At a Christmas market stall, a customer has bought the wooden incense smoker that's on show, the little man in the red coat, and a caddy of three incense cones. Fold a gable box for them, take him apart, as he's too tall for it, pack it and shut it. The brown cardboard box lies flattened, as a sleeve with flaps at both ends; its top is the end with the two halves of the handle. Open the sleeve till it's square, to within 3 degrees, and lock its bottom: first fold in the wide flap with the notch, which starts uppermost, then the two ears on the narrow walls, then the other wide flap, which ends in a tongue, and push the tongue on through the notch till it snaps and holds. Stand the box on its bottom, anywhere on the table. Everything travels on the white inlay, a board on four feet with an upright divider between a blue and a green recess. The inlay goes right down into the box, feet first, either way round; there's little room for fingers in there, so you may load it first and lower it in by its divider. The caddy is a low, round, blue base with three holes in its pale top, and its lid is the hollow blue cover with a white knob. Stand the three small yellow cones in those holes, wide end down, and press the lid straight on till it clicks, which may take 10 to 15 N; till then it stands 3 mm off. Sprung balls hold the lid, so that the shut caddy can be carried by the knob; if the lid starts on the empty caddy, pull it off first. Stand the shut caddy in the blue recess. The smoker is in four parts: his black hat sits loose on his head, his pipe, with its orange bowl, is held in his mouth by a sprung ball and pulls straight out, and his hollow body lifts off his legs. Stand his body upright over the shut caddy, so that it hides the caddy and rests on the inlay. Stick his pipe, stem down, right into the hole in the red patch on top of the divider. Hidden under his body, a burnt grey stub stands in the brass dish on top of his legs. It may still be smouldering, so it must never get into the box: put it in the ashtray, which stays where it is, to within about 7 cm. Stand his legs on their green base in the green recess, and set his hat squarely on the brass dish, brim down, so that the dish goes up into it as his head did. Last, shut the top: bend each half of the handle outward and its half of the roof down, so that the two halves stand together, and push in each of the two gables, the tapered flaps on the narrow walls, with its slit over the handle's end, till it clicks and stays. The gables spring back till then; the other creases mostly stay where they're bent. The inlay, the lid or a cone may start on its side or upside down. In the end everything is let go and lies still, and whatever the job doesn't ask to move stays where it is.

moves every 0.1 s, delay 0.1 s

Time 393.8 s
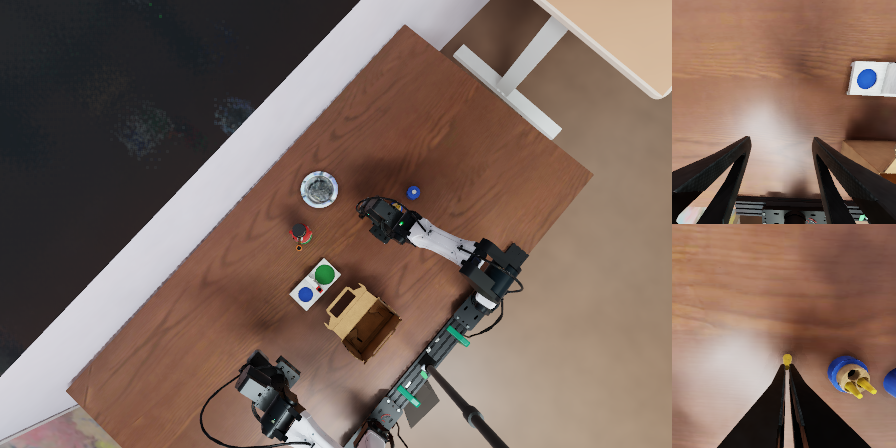C582 R530828299477596516560501580006 L457790195481597515567502574061

R505472505500496501500
R509467513497490500500
R514461522495486499500
R517469529494481499500
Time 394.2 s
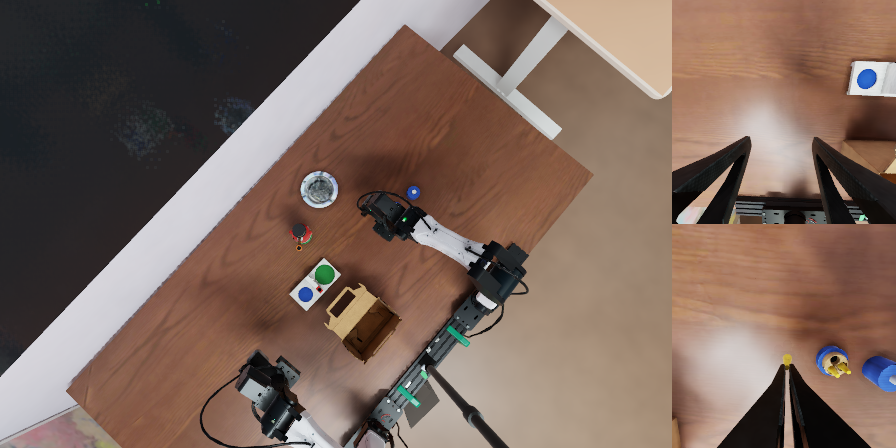C582 R533821301481597512558501581006 L457790195481597515567502574061

R516483527494478499500
R513499517494480499500
R511508510493481498500
R508508508493483499500
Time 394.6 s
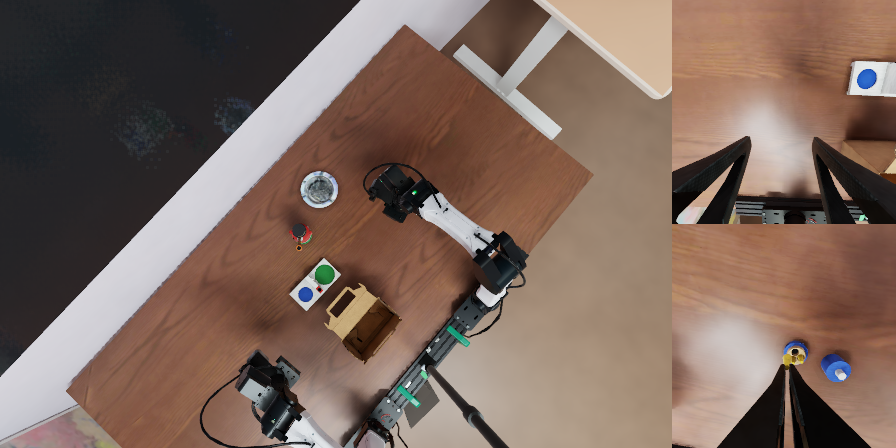C582 R539815310483599504546504588006 L457790195481597515567502574061

R506506507495487500500
R505505505496490501500
R504504502496491501500
R502502501496493502500
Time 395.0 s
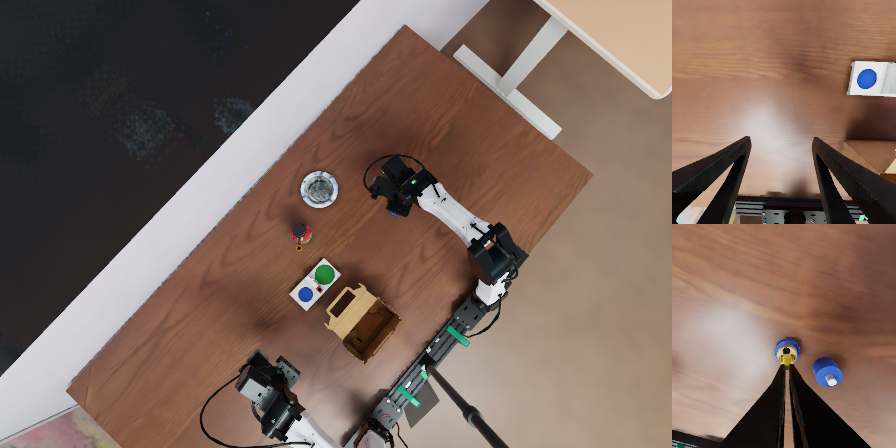C582 R542817313486599498537507593006 L457790195481597515567502574061

R501501500497495502500
R500504498497497502500
R500506498496498501500
R501509497495498501500
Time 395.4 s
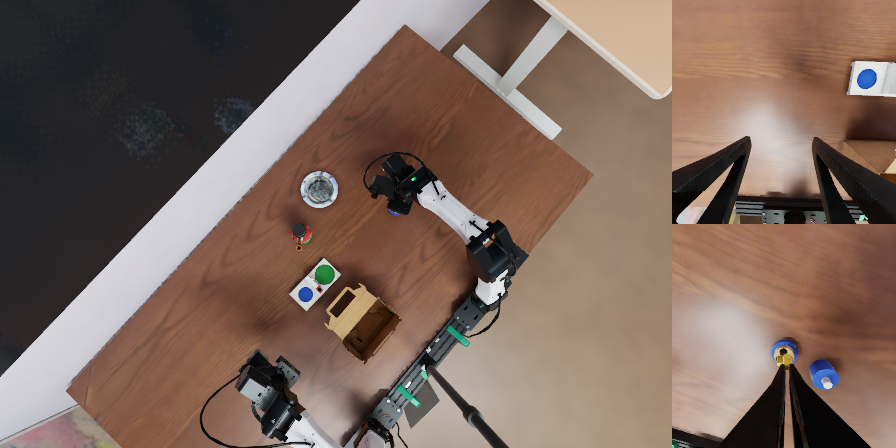C582 R542818314486599497534507594006 L457790195481597515567502574061

R501510497495498501500
R501509497496499501500
R501509497496499501500
R501506498496499501500
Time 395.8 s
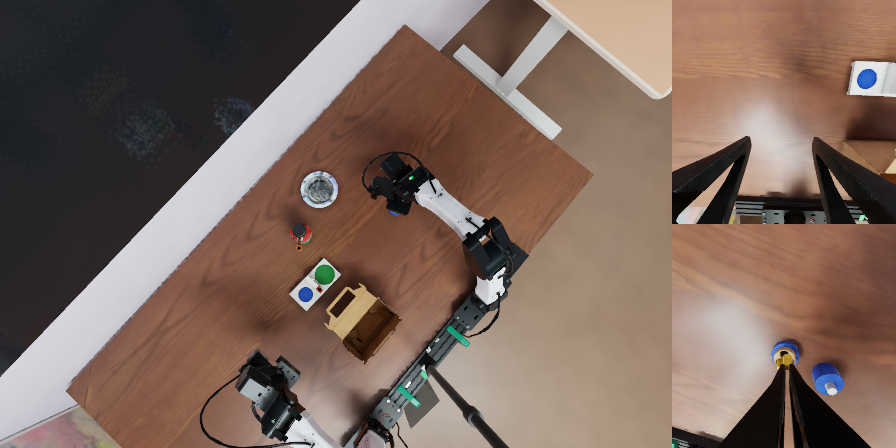C582 R542821313488599495533509594006 L457790195481597515567502574061

R500504498497499502500
R500502499498499502500
R500501499498499503500
R500500499498499503500
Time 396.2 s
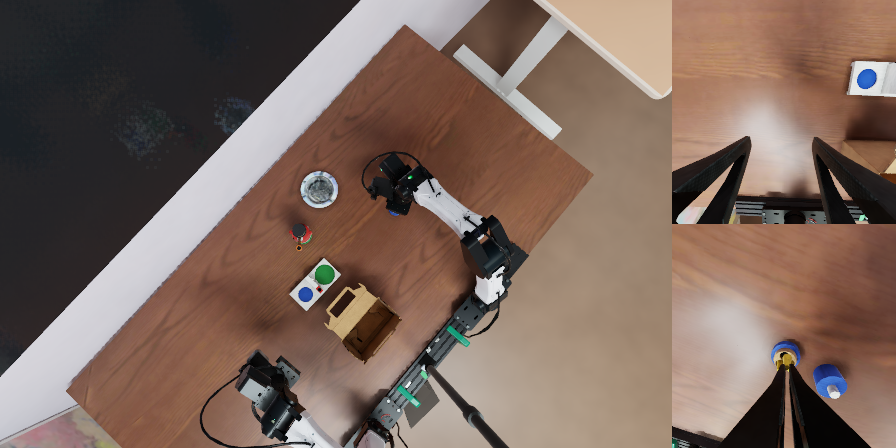C582 R542822313489599494533510594006 L457790195481597515567502574061

R500501498498499502500
R500501498
R500501498
hold
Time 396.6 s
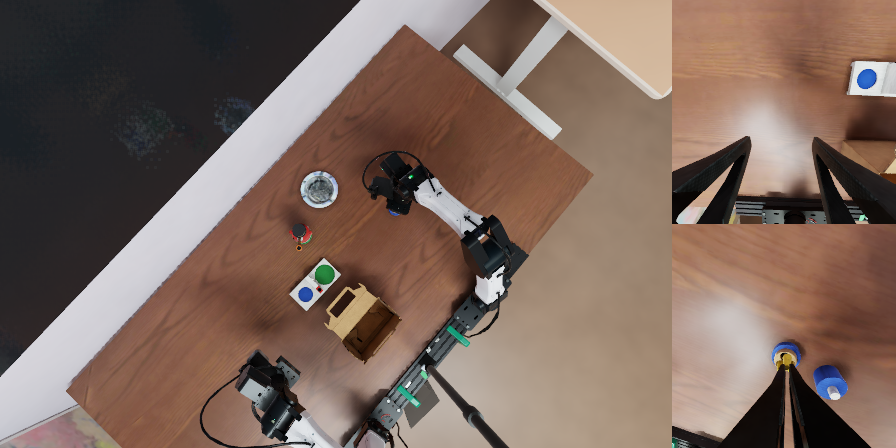C582 R542822313487599493533511594006 L457790195481597515567502574061

R501501499
R501501499
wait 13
R503502498499500499500
R504503497498501499500
R505504496497501498500
R505506495497500498500
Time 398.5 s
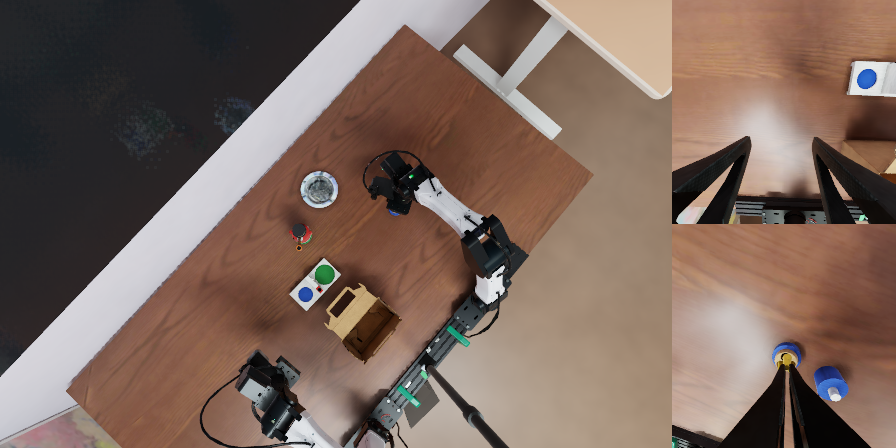C582 R542822313487599492532512594006 L457790195481597515567502574061

R504506496497500498500
R503505497
R502504498
R502502498
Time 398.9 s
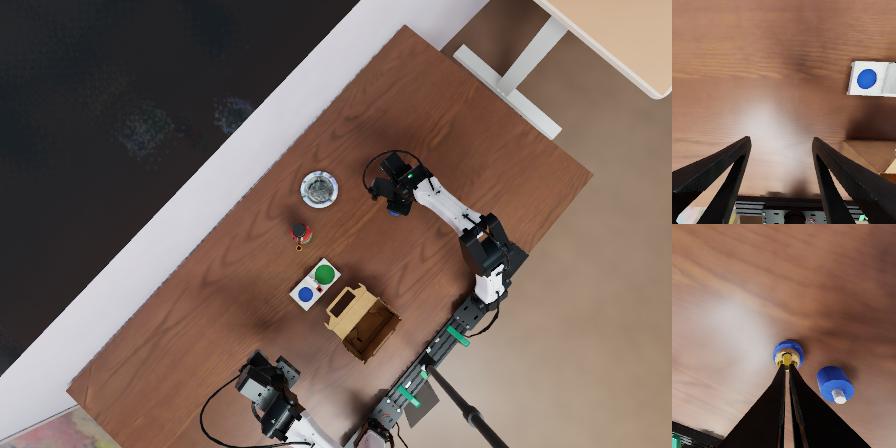C582 R543824312488599490533514594006 L457790195481597515567502574061

R502501498
R502501498
R502501498
R501500499
R501500499
hold
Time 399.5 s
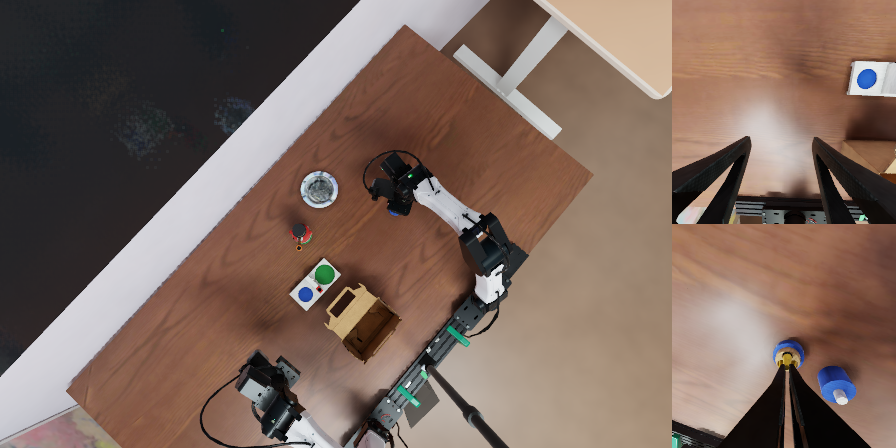C582 R543824312489599489533514593006 L457790195481597515567502574061

hold
R500501499
R500502498
R500503498499500499500
R500503498
R499503500
R498503500
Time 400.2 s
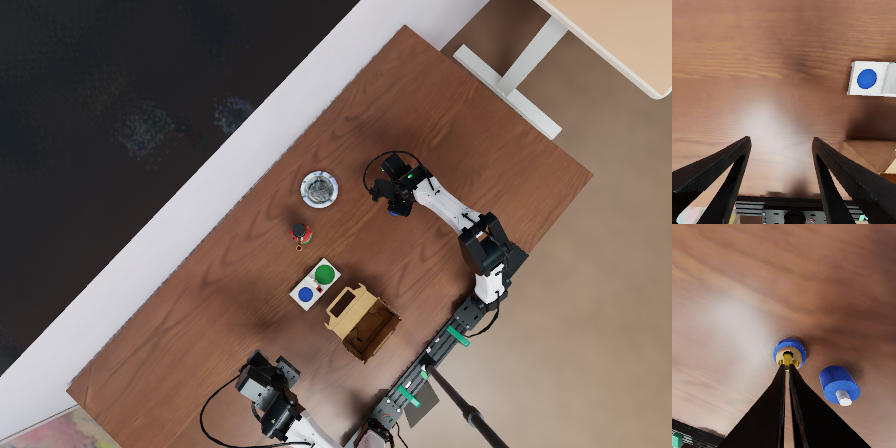C582 R544825311489599488533515593006 L457790195481597515567502574061

R498503500
R498503500
R498503501
R498504501
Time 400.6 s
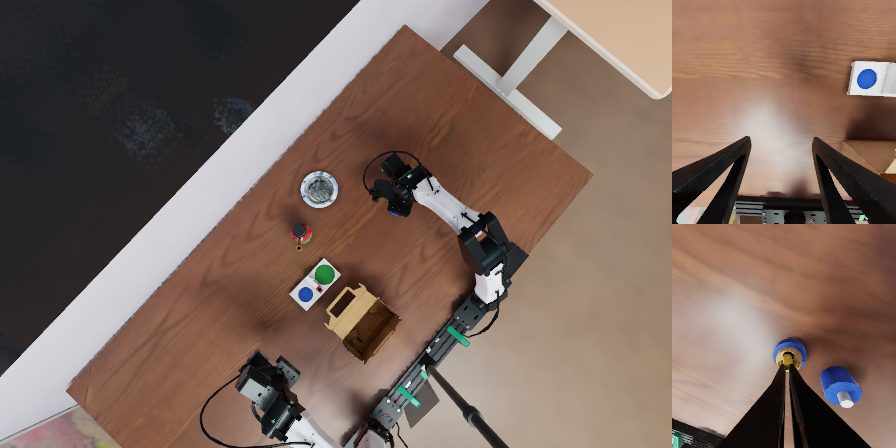C582 R544826311490599488533515593006 L457790195481597515567502574061

R498504501
R498504501
R498505501
R497505501
R498505501
R499503500
R498498501
R498498501
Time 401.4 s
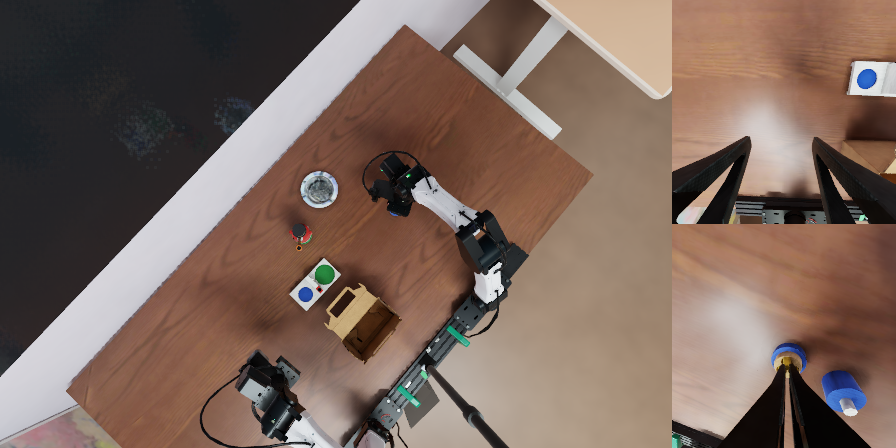C582 R544827311490599487533516593006 L457790195481597515567502574061

R498498501
R498498501
R498498501
R498498501
R499497501
R499497501
R499496501
R500496500
R500496501500500500507
R500496501500500500507
R500496501
R499496501
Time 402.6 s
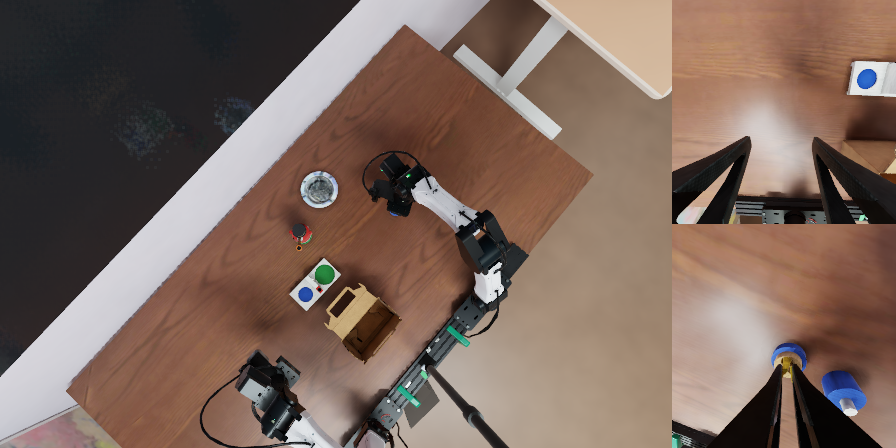C582 R544827311490599487533516593012 L457790195481597515567502574061

R499496501
R499496502
R498490502502500501500
R497485503503500502500
R497478503505500504500
R496470504506500505500
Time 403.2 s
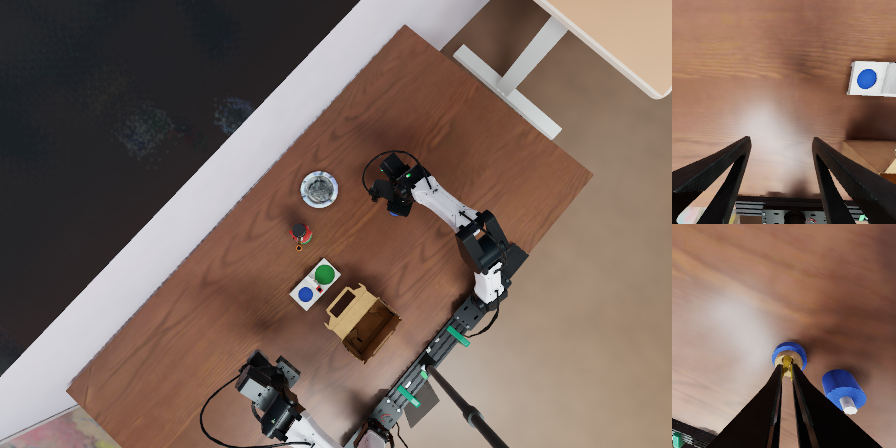C582 R544827311490599487533516593012 L457790195481597515567502574061

R498469505507502505500
R500474505507504505500
R505477507507510505507
R511478507507515505507
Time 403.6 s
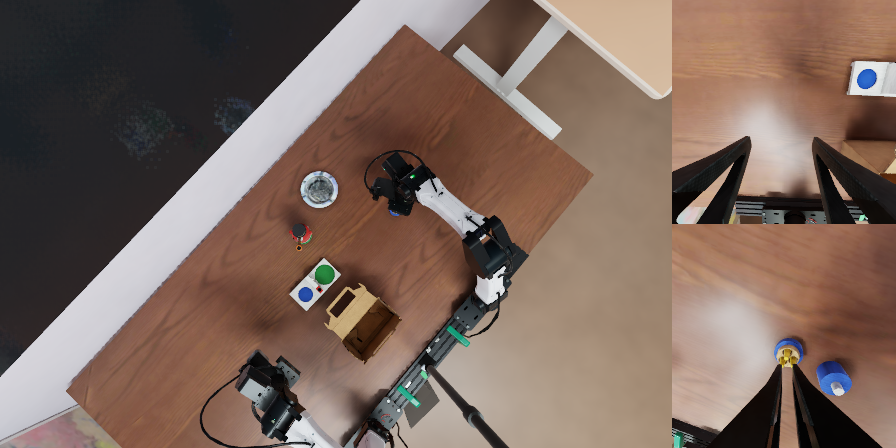C582 R543821312487599492534513593014 L457790195481597515567502574061

R518480509508521505509
R523482511509525505506
R526488512509527504508
R527492511508527504506
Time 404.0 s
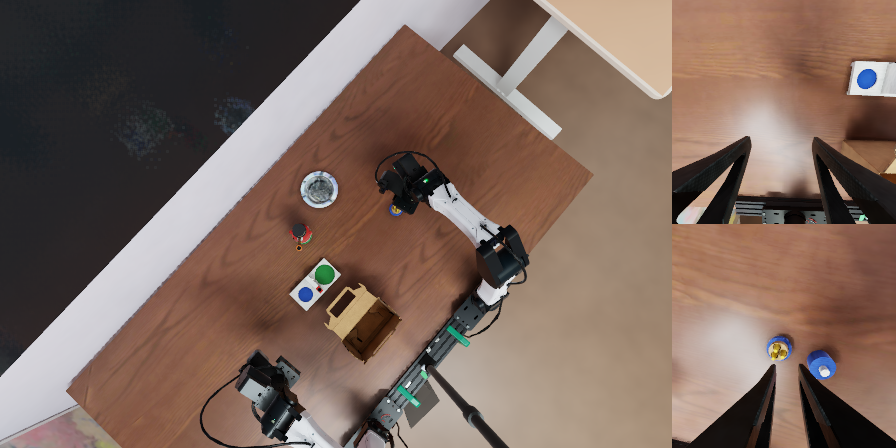C582 R546815316479598504549507587026 L457790195481597515567502574061

R528497511508528504509
R529500511507528504506
R527503509507527504500
R524504508506524503500
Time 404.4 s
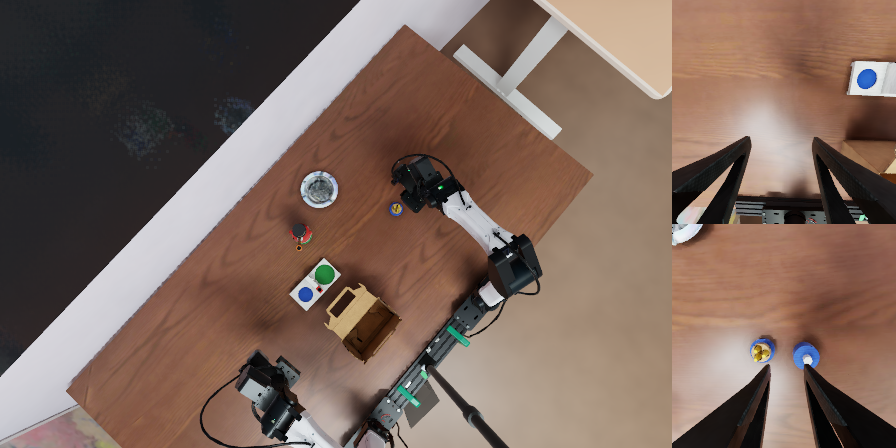C582 R552815320477595518569503572035 L457790195481597515567502574061

R521504505505520503500
R516502503504515502500
R513502502503511501500
R511502501503509501500
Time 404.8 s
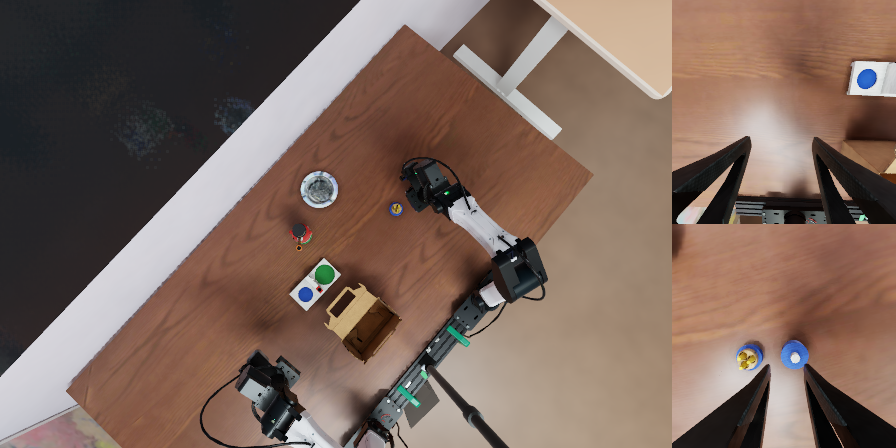C582 R556818322478594526580503560035 L457790195481597515567502574061

R511504501503508501500
R511505501503508500500
R511505501503508500500
R510503501502507500500
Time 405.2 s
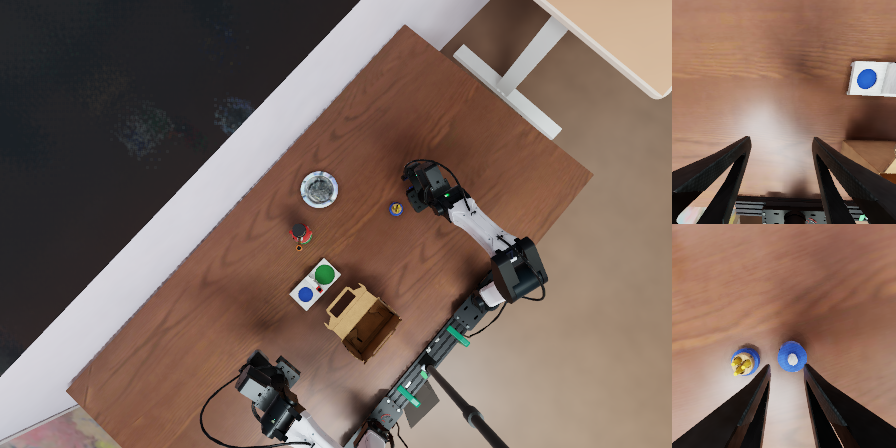C582 R557820323478593529583502555035 L457790195481597515567502574061

R509502499501505500500
R508500500502504500500
R508500500502503500500
R508499499501503499500
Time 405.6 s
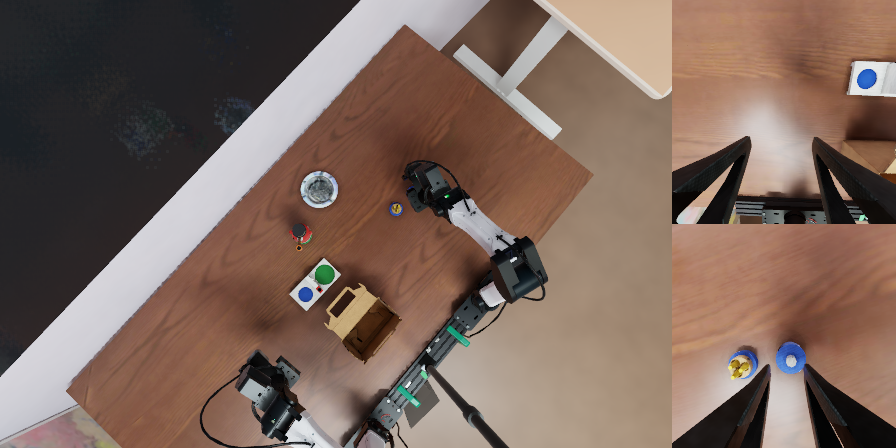C582 R557821323478593530585503553035 L457790195481597515567502574061

R508498499501503499500
R506497500
R504498500
R502499500
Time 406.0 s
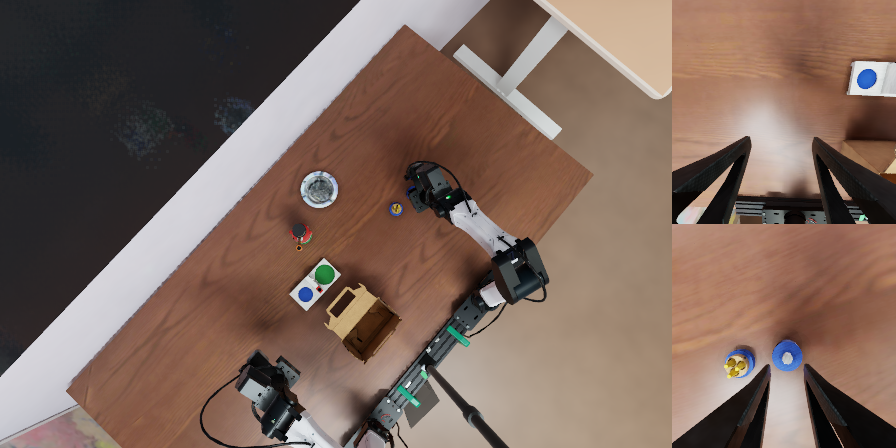C582 R559820323479593531586502551035 L457790195481597515567502574061

hold
hold
hold
R500505501
R499510501
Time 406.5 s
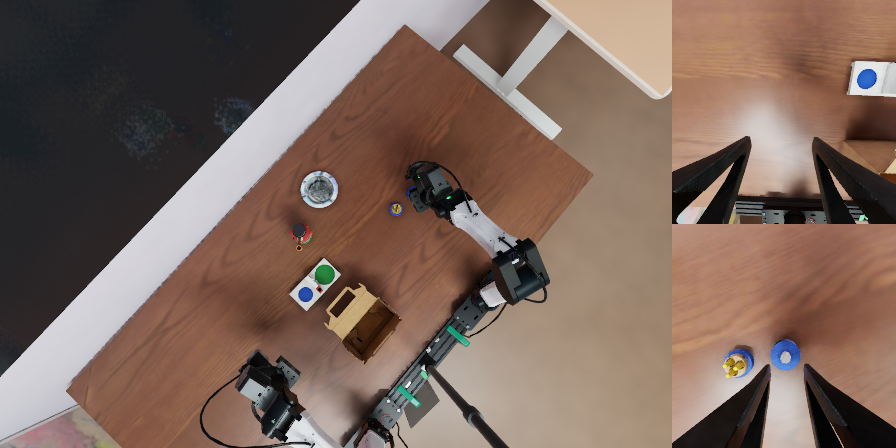C582 R559820323480593532586501551035 L457790195481597515567502574061

R499513501
R500513500
R500515499498500499493
R500517500498500499493
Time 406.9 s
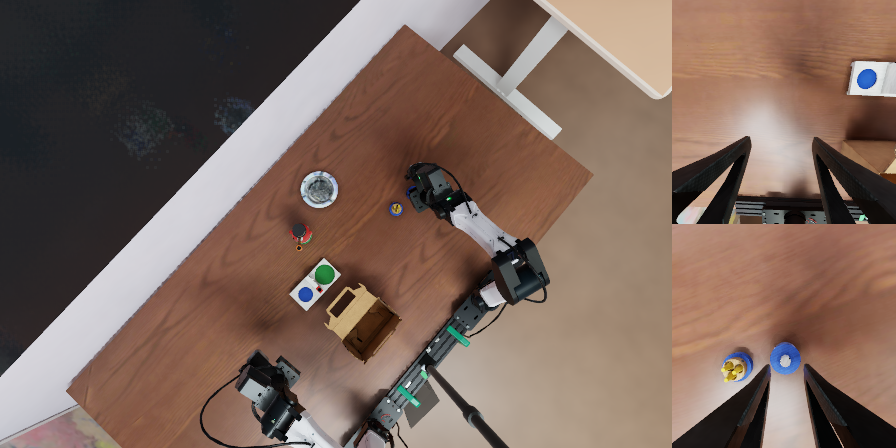C582 R559821324479592534586501551034 L457790195481597515567502574061

R500519499
R501522498497500498500
R501521498496500498500
R501518498496500498493
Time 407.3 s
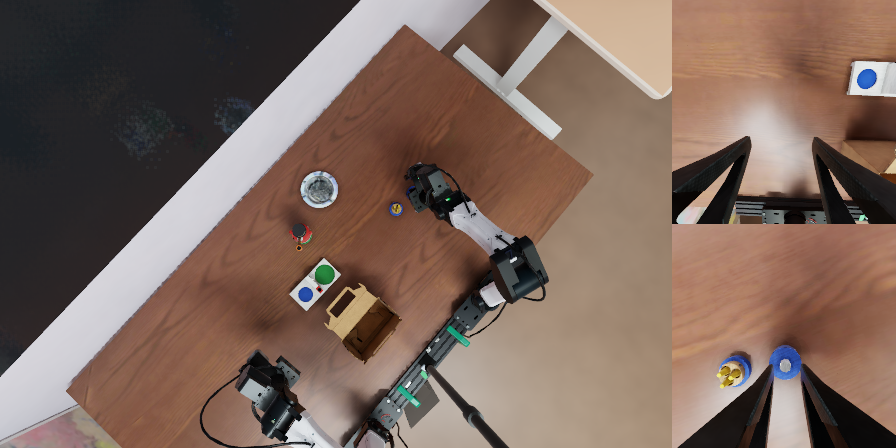C582 R559823324478591535586501551029 L457790195481597515567502574061

R500515498497500498493
R500512499
R500512498497500499500
R500512498497499499500
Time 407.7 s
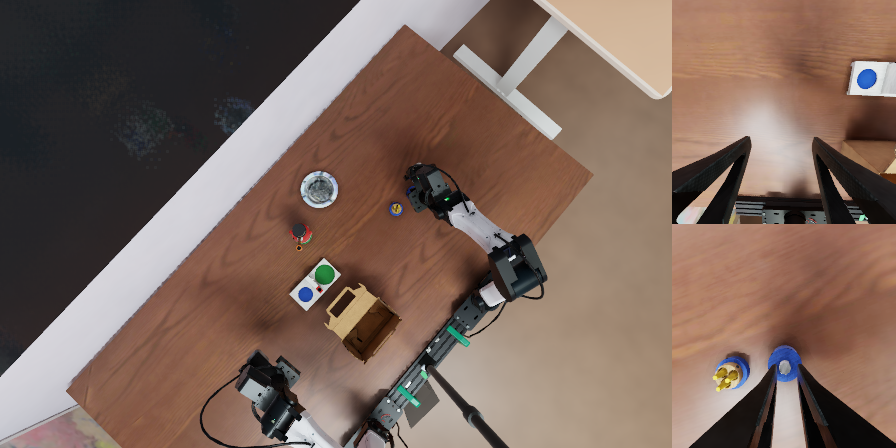C582 R559824324479591535586501551022 L457790195481597515567502574061

R500512498497499499500
R500510498498499499484
R500505499499499499484
R500502499499499500495
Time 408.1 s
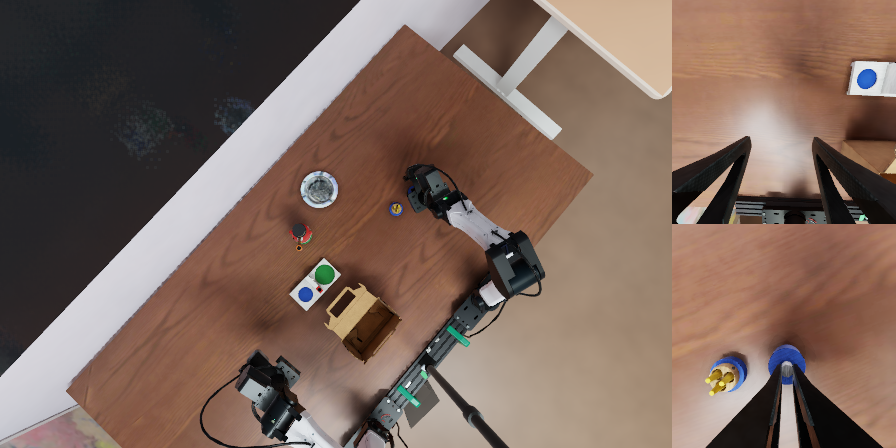C582 R559827324479592533586501550012 L457790195481597515567502574061

R500503499499499500495
R500503499499499500495
R500503499
R500503499
R500502499
R500502499
R500502500
R500502499
R500502499
R500502499
R500498499
R500493500501500500490
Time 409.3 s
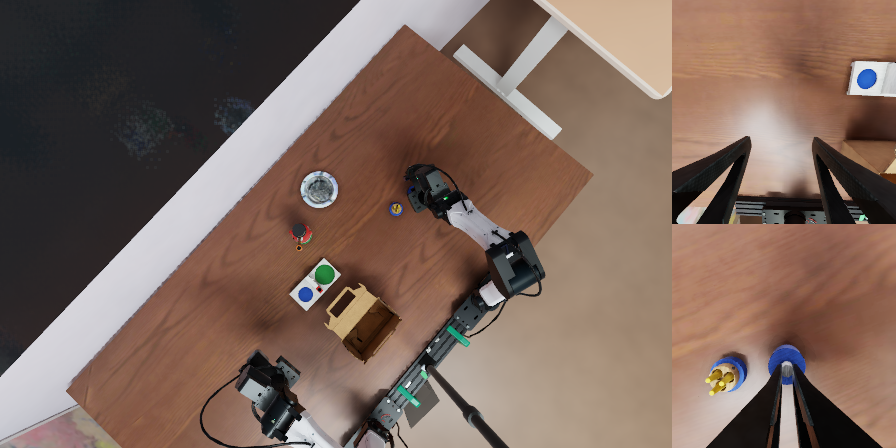C582 R559827324479592533586501551012 L457790195481597515567502574061

R500486500502500501490
R500480500503500502490
R500474500505500502490
R499468501506500503490
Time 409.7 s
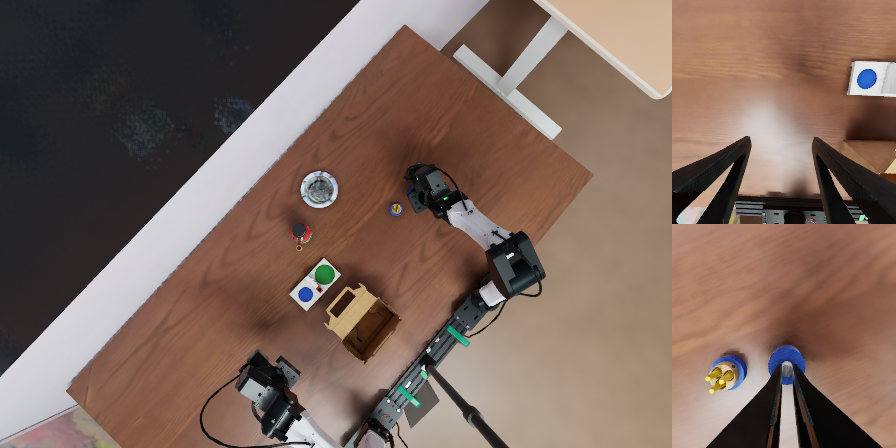C582 R559826323480592532586501550012 L457790195481597515567502574061

R495463500506499503490
R492461498505497503490
R479454492504493503490
R466443489505490503490
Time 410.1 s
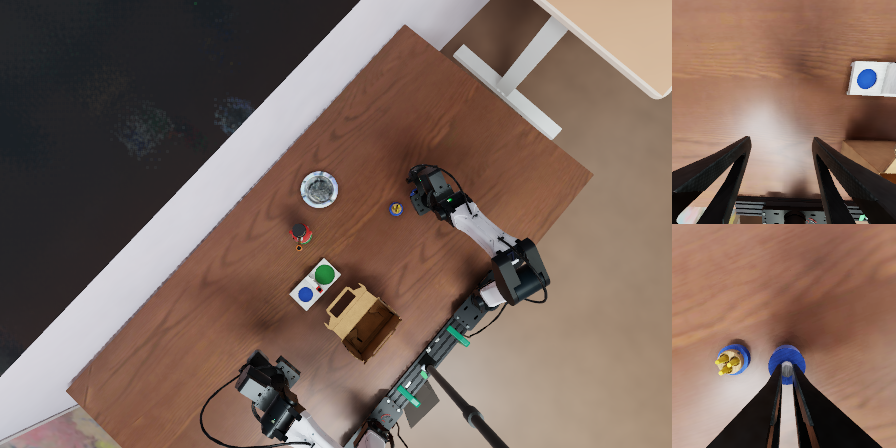C582 R561823320481594530586501551012 L457790195481597515567502574061

R458449488507488504490
R460462490508489505490
R470477489505491504490
R479481493504494503490
